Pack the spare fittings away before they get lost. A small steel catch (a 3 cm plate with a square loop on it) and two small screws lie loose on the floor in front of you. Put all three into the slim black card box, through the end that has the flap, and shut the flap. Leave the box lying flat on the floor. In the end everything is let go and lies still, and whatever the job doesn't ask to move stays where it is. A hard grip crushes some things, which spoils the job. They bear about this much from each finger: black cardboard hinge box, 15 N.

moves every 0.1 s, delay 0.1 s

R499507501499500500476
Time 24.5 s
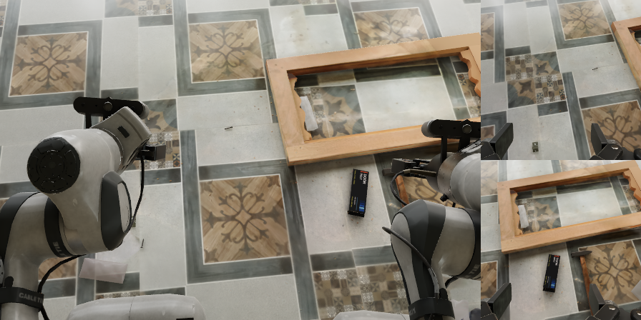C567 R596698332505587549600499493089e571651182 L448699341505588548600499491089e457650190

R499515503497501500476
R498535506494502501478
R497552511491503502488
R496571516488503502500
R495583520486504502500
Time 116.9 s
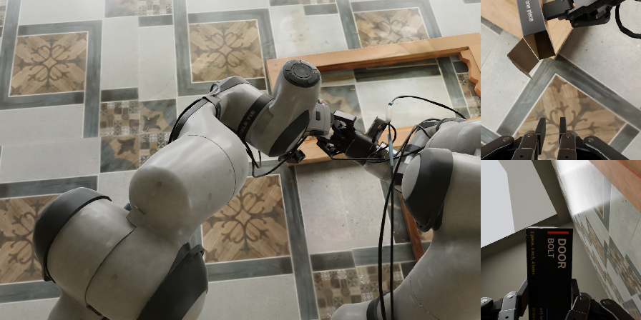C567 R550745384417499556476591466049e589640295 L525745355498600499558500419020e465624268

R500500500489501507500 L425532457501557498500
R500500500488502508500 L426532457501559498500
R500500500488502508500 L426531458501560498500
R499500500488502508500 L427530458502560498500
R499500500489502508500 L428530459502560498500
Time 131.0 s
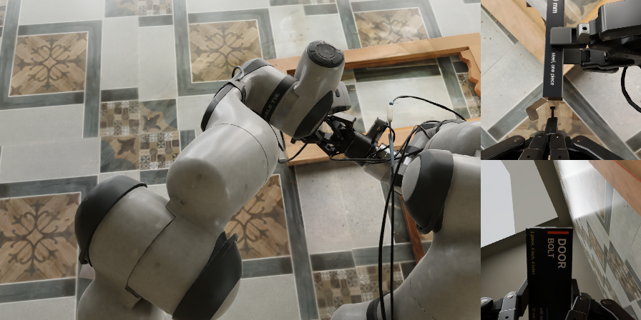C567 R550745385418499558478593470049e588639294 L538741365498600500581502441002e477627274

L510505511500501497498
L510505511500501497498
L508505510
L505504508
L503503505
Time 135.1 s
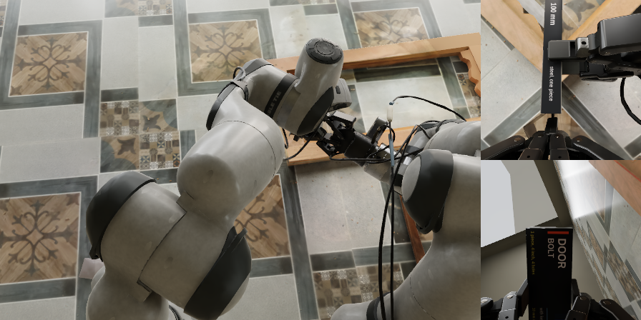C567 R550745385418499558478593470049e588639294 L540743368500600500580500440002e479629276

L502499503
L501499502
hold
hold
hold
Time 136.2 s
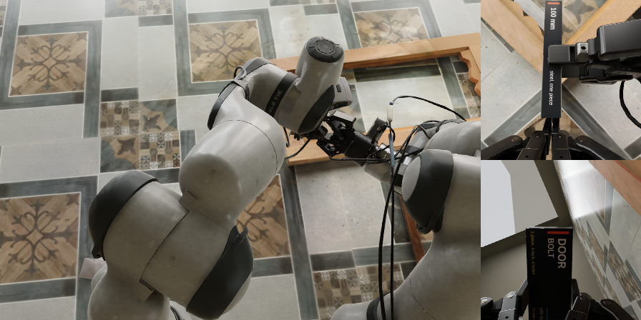C567 R550745385418499558478593470049e588639294 L541743369501600500580499440006e480629276

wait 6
L497496496
L495491493
L493486490
L490481486
R500500500497500501500 L488478486
R500500500495500503500 L487477487
R500500500493500505500 L487478489
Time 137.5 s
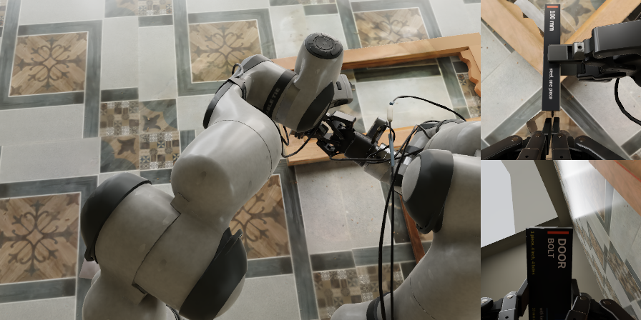C567 R550745385418499558477593469049e588639294 L541739368502600500580498440006e478628275

R500500500491500506500 L487480491
R500500500491500506500 L489485494500499503540
R500500500490500506500 L491490498500499503540
R500499500490500507500 L494496501500499503540
R500499500490500507500 L496499504500499503540
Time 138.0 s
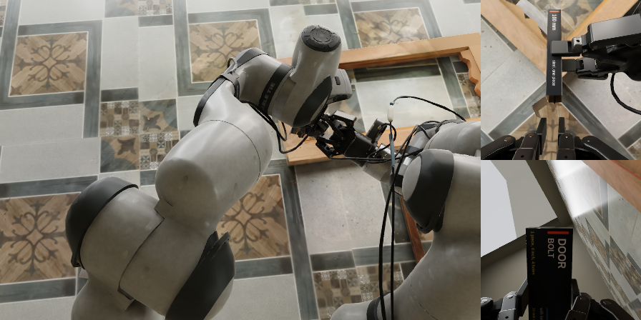C567 R550745385418499558471587461049e589639294 L539733367503600499580497439027e475627274

R500499500490500506500 L498503506500499503535
R500499500491500506500 L500506509500499503526
R500499500493500505500 L502509512500499503517
R500499500495500503500 L504510514500499503508
R501499500497500502500 L506510514
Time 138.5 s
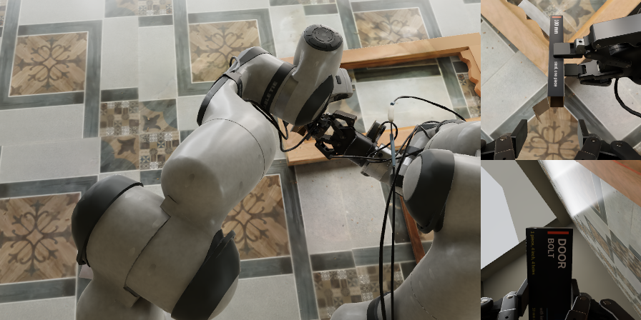C567 R550745385418499558467582454049e589639294 L540735369502600500580499440062e476627275

L507510514
L505507511
L502504508
L501501506
L500500504
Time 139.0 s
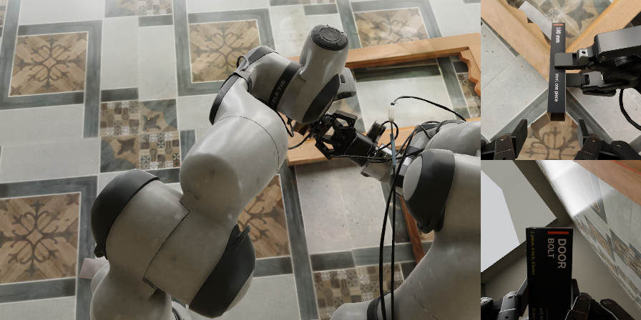C567 R550745385418499558465581453049e589639294 L542738372500600500580500440062e481629277

L499499503
L499499503
L499500502
hold
hold
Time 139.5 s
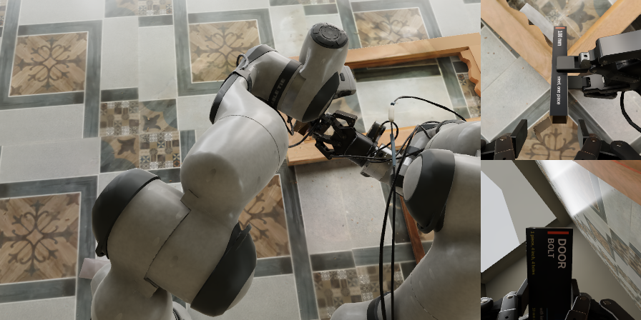C567 R550745384418499558465581452049e589639294 L542737373500600500580500440062e481630277

hold
hold
hold
hold
L502499498
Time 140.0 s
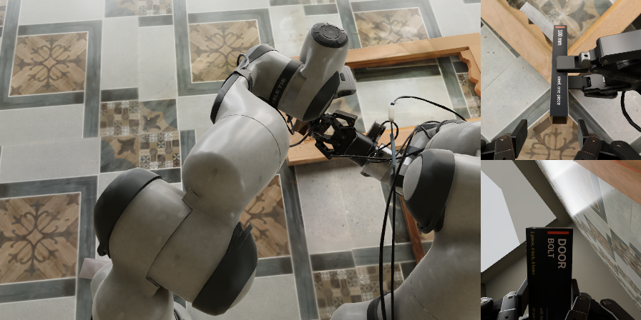C567 R550745385418499558465581452049e589639294 L542738373500600500580500440062e481630277

L504499496
L506499493
L508498491
L508497489
L507496488
L505495487
L504493487
L502492486
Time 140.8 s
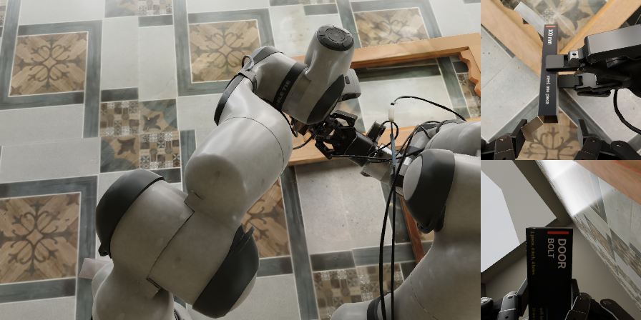C567 R550745385418499558465581452049e589639294 L544738371500600499579500439062e482630277

L502491484
L503491484
L504492483
L504494484
L504496484
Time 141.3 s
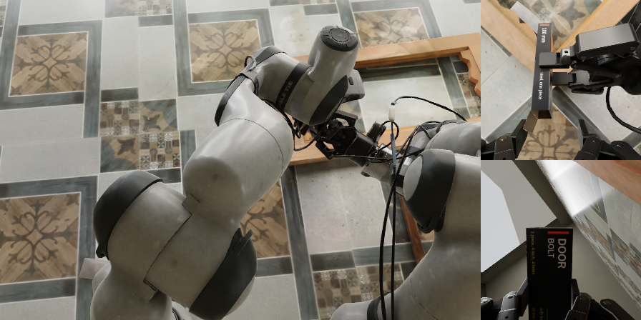C567 R550745385418499558465581452049e589639294 L546736368500600499579499439062e481629276

L505498485
L505499486
L506499486
L507500486
L505500488
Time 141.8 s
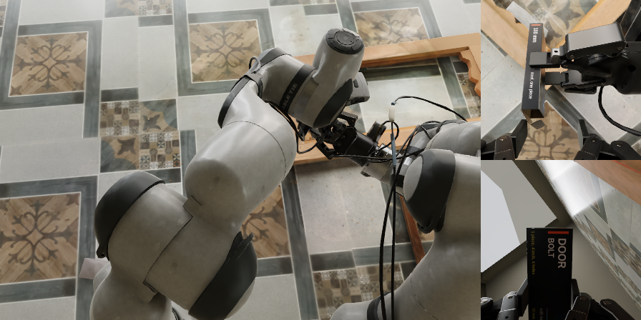C567 R550745385418499558465581452049e589639294 L548736367500600499579499439062e481629275

L503499490
L500499492
L499499493
L498499493
L498499493
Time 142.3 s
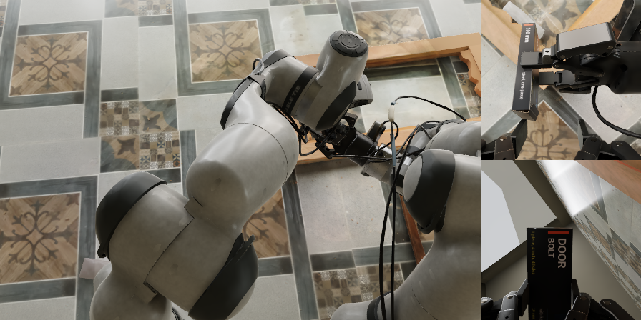C567 R550745385418499558465581453049e589639294 L549736366500600499579499439062e482629275

L498499494
L497499495
L497498497
L498499499
hold
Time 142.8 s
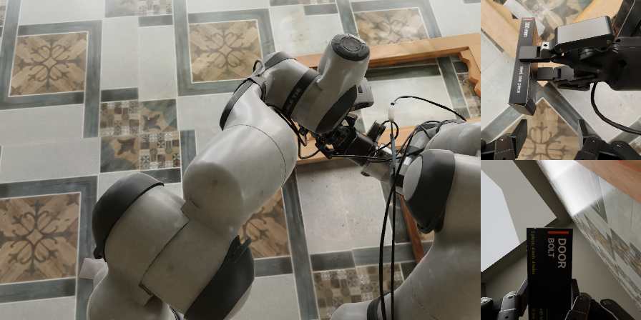C567 R550745385418499558465581452049e589639294 L549735363499600499580500440062e480629274

L501501502
L501501502
L502501502
L501501502
hold
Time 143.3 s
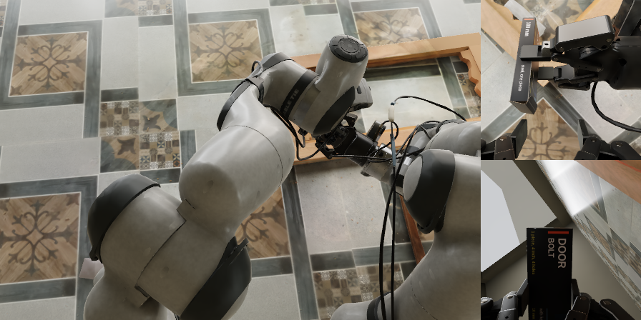C567 R550745385418499558465581452049e589639294 L549735364500600500580500440062e480628274

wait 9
L501502503
L502503504
L503503505
L504504507
L505503507
L506503508
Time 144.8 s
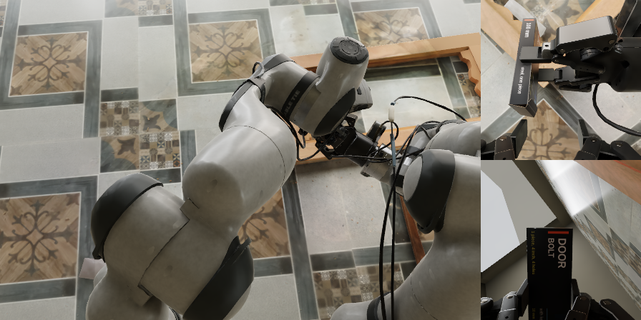C567 R550745384418499558465581452049e589639294 L549737364499600500580501440062e481629274

L506501506
L505500505
L504499504
L504499503
L504498503
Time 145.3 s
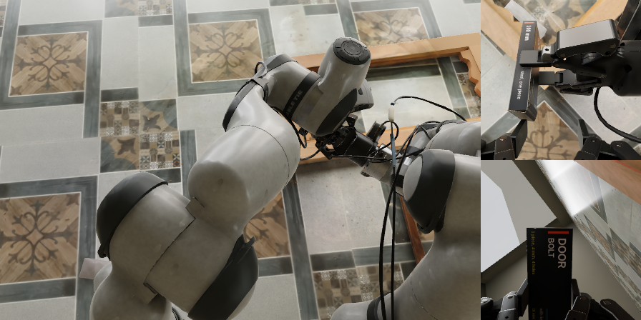C567 R550745384418499558465581452049e589639294 L549738365499600500580501440062e482629275

L504499503
L503499501
L502500500
hold
hold
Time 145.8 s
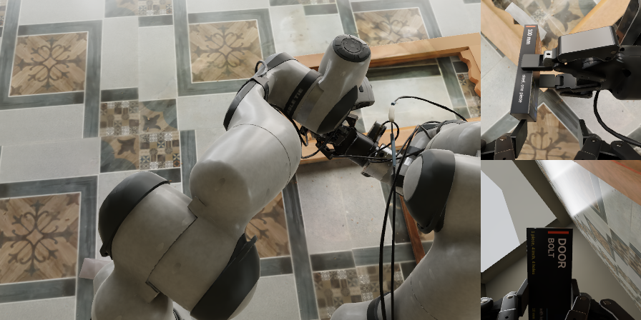C567 R551745384418499558465581452049e589639294 L550737366500600500581500441062e482630275

R498500500
R498500500
R498500500
R498500500
hold
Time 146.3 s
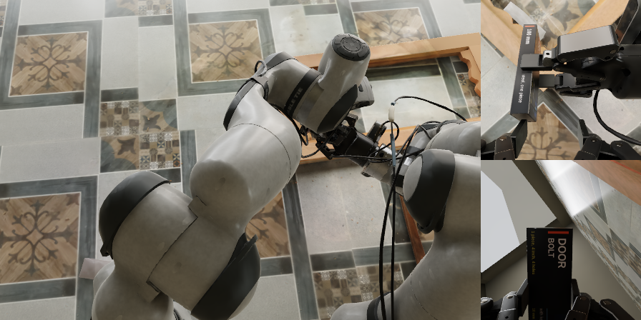C567 R551745384418499558465581452049e589639294 L550737366500600500580500440062e482629275

hold
L498499494
L495497489
L484494475
L474490462
R502501499499500497500 L453487449
R507503497498500494500 L436485442
R514507493496499486500 L424485440
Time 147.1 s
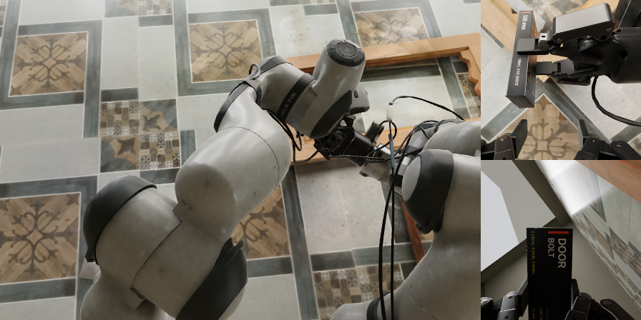C567 R549746384418500557466581452049e588639293 L544736360498600498580500439062e476627272

R518509487495496479500 L418486439
R522509482493494474500 L416489439501499497500
R525508480492493471500 L417491438501499497500
R526508479492491470500 L425493441501499497500
R525508478492490471500 L433495445502499497500e418515438
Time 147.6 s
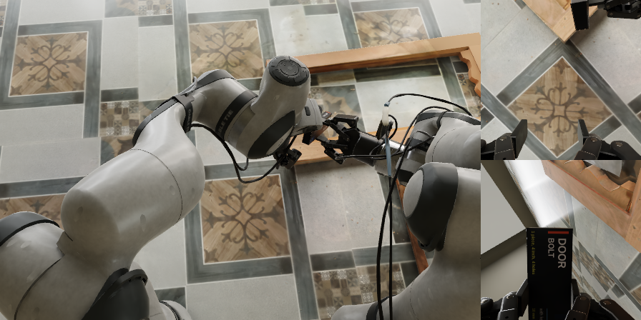C567 R555751380418527551493583444049e585633285 L517731346498600498580500440062e449622260

R525510478491489471500 L451497454502500498500e437516447
R525512478490488472500 L464500462
R526514478490487472500 L479502473
R527515478491487473500 L488505481
R530517479492486472500 L493506486
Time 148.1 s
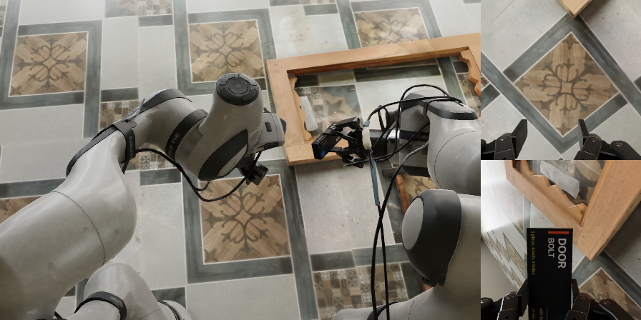C567 R563756371429564530536569437049e581627275 L501728336502600498581498441062e431625247

R531519478493485472500 L494507489
R533522477495483471500 L494506490
R534524475497482471500 L494506491
R536527472498481471500 L495505491
R537529470500480471500 L498502493
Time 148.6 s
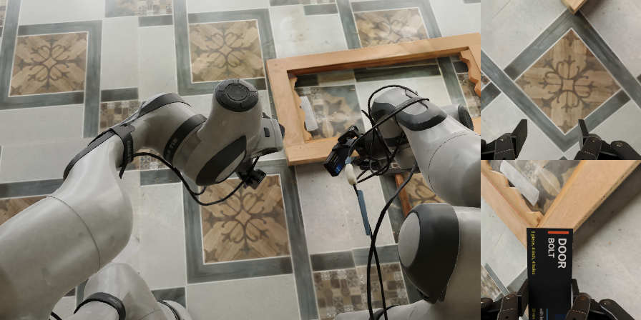C567 R572763364451586513568547444049e579626271 L500729335500600498580499440062e429626246

R538530468501479471500 L500500496
R539530467501478471500 L502499499
R537531467500477472500 L502500501
R536533467499478473500 L503500502
R528539474499483480500 L503501502
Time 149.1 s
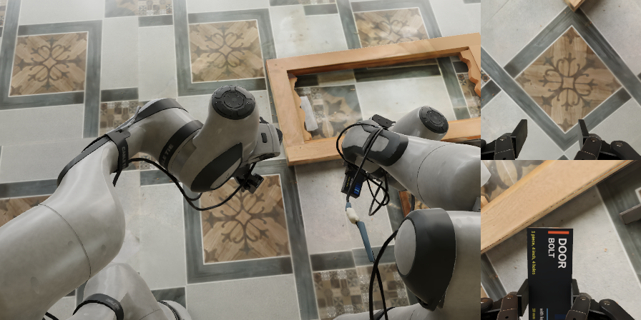C567 R585774353485599503593515468049e577626271 L499729333500600499580500440062e427627244

R521546481498489486500 L502501502
R515548489498494492500 L502501503
R512549495497497496500 L501501503
R510540499497499497500 L501501503
R509531501498499498500 L500501503
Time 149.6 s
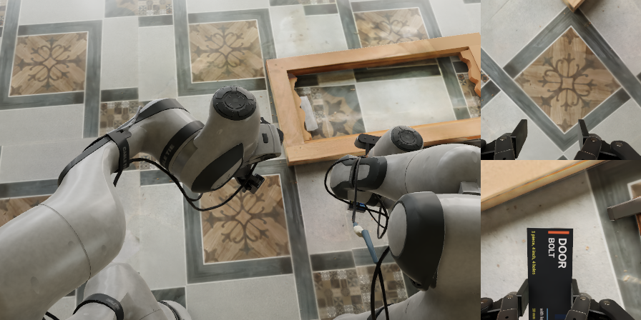C567 R589787347499600502598501479049e577628277 L499729333500600500580500440062e426627244

R507522503 L500501502
R506516504 L500501502
R506512504 L500501502
R506510503
R506509503
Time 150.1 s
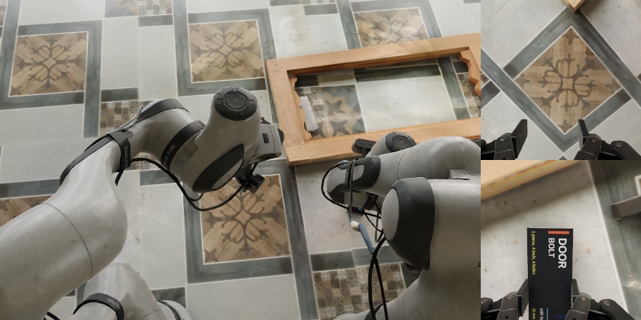C567 R589791346501600501598499480049e577631283 L500730333500600500580500440062e427627244

R506509502 L500499501
R506509502 L500498501
R506508502
R505506502
R504504501
